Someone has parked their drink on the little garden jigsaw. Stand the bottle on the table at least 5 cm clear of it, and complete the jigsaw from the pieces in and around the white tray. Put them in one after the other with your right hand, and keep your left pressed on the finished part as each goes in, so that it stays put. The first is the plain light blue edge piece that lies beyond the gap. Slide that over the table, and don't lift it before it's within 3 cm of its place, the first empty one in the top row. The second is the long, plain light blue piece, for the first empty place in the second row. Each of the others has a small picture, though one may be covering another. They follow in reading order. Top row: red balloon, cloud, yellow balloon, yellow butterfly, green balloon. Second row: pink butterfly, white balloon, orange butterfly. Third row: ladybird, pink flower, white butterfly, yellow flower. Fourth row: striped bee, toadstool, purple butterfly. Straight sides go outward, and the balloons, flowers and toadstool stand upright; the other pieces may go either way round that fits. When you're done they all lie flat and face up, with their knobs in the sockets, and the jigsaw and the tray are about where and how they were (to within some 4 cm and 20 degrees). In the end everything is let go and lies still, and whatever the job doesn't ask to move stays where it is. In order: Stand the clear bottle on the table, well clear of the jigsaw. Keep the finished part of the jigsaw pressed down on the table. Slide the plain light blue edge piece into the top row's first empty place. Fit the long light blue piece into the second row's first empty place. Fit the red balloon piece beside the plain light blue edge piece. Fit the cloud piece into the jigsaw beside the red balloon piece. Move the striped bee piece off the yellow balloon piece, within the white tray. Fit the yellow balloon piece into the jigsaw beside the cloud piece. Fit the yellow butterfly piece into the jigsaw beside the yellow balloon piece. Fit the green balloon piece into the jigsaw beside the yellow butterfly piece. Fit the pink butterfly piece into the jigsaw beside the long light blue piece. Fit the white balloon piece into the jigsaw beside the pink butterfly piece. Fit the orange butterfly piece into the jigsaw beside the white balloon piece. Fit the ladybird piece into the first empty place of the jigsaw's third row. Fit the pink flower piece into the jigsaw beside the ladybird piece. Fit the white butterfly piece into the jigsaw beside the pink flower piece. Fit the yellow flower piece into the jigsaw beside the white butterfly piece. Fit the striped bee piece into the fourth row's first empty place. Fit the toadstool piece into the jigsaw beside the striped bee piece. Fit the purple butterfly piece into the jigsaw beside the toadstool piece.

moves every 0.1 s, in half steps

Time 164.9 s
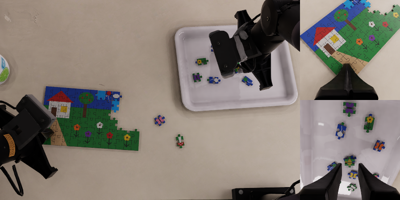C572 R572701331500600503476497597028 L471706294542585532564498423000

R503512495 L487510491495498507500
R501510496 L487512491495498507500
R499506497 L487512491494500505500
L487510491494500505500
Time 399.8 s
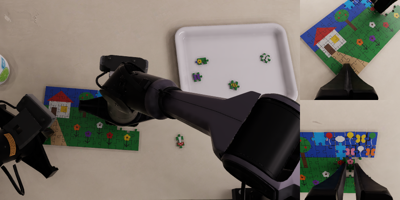C572 R507707301500600500600500491013 L471706294541585532564498423000

R478490504 L490508493
R483494500 L490508493
R492500497 L490508493
R498506496 L490508493
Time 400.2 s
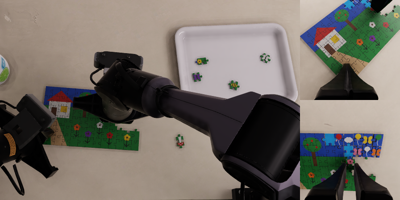C572 R505705301499600500600501492013 L471706294541585532564498423000

R503508495 L490508493
R508510496 L490508493
R513514495 L490508493
R518516495 L490508493
R518514495 L490508493
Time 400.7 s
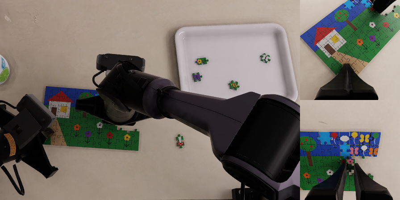C572 R507706301501600499600499492013 L471706294541585532564498423000

R510510500 L490508493
R504506501 L490508493
R504504501 L490508493
R504504501 L490508493
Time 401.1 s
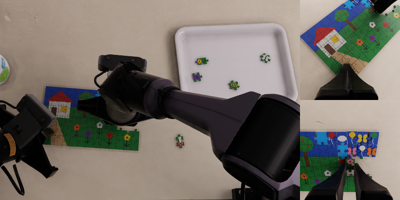C572 R507706300501600499600499492013 L471706294541585532564498423000

R504504501 L490508493
R503504499 L490508493
L490508493
L490508493
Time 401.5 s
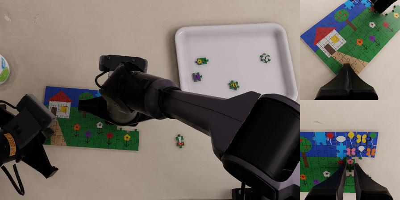C572 R508707300501600499600499492013 L471706294541585532564498423000

L490508493
L490508493
L490508493
L490508493
L490508493
R492496502 L490508493
R486492503 L490508493
R481490504500498500500 L490508493
R484492501 L490508493
R491498499 L490508493
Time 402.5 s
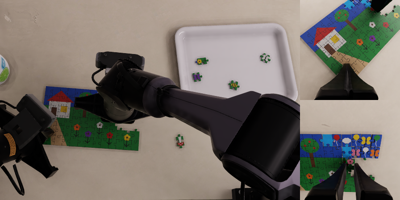C572 R506705302499600500600501492013 L471706294541585532564498423000

R501504496 L490508493
R503506495 L490508493
R509508494 L490508493
R513510495 L490508493
R513510495 L490508493
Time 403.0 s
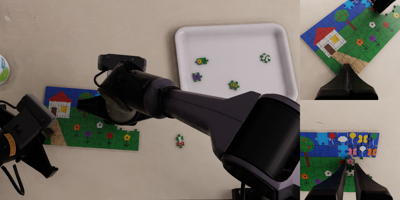C572 R507706301501600499600499492013 L471706294541585532564498423000

R507506500 L490508493
L490508493
L490508493
L490508493
L490508493
L490508493
L490508493
L490508493
L490508493
L490508493
L490508493
L490508493
L490508493
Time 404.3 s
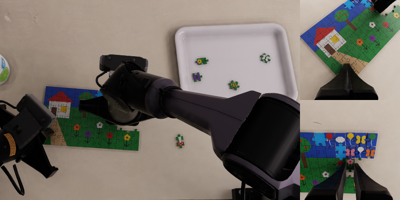C572 R508707301501600499600499493013 L471706294541585532564498423000

R500500500500500500514 L490508493
R500500500500500500505 L490508493
L490508493
L490508493
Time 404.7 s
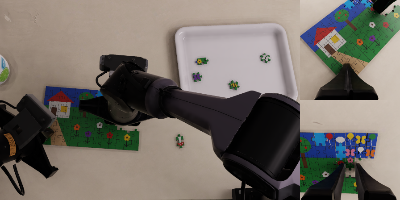C572 R508707301501600499600499493018 L471706294541585532564498423000

L490508493
L490508493
L490508493
R500490500 L490508493
R500482500 L490508493
R498482499 L490508493
R498486499 L490508493
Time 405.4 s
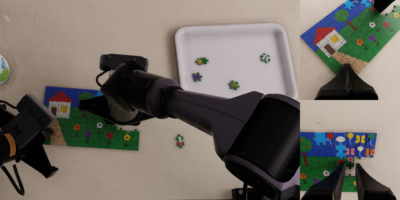C572 R508706301501600499600499493018 L471706294541585532564498423000

R497488501 L490508493
R497490501 L490508493
R497490501 L490508493
R496490502 L490508493
R496492502 L490508493
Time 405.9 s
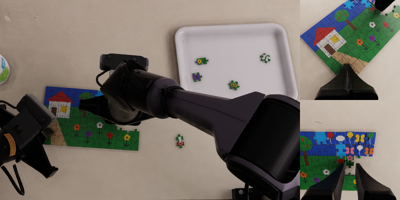C572 R508705301501600499600499493018 L471706294541585532564498423000

R496494502 L490508493
L490508493
L490508493
L490508493
L490508493
L490508493
R500484500 L490508493
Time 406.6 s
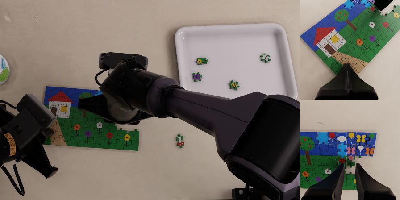C572 R508704301500600500600500493018 L471706294541585532564498423000

R500468500 L490508493
R517458507500486500510 L490508493
R534456514501474498510 L490508493
R559472524499466497505 L490508493
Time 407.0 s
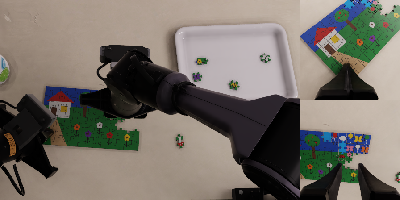C572 R510697303499600500600501500027 L471706294541585532564498423000

R577492529499468497500 L490508493
R589506530498470496500 L490508493
R589510530498470496500 L490508493
R586508530499470497500 L490508493
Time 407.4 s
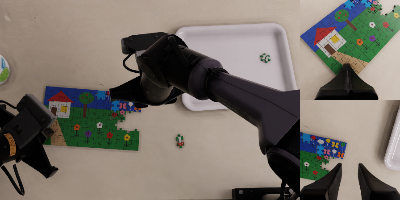C572 R524696308501600499599499517028 L471706294541585532564498423000

R582506533501470498500 L490508493
R557506523503478499500 L490508493
R557506523503478499500 L490508493
R565506526501476498500 L490508493
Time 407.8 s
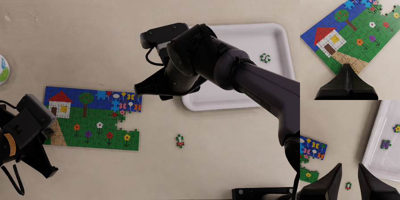C572 R534696313501600499596499529028 L471706294541585532564498423000

R580508531501472498500 L490508493
R560508522500478500500 L490508493
R558508521500478500500 L490508493
R566506524500476500500 L490508493
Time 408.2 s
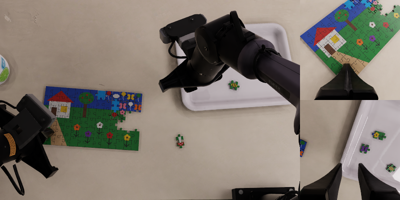C572 R545696318501600499591499541028 L471706294541585532564498423000

R577506529501474498500 L490508493
R558506521501480498500 L490508493
R558506521501478498500 L490508493
R564506523500476500500 L490508493
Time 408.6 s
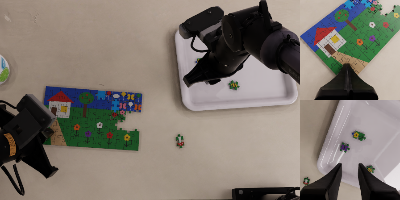C572 R556696322501600499586499551028 L471706294541585532564498423000

R577506529500472500500 L490508493
R557506523500478500500 L490508493
R556506524501478498500 L490508493
R564510527498476499500 L490508493
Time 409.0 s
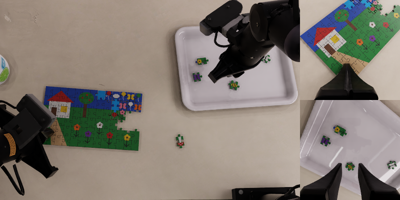C572 R567695326501600501579499561028 L471706294541585532564498423000

R577510534498472499500 L490508493
R556510524498480499500 L490508493
R556510522497478498500 L490508493
R560510522497478498500 L490508493
